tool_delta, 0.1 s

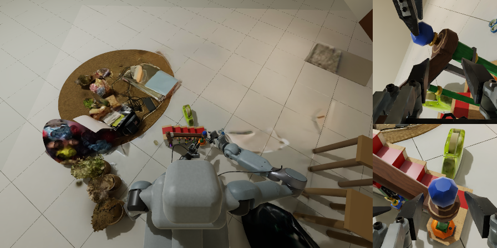R 184 1160 428, -45 63 63, 82 0 58, 50. L 124 1202 370, 57 18 80, 32 85 -41, 38. Camera 1453, 2 91 41, 100 -2 0

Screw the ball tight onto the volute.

R501499476500500500501 L500500500500500500501
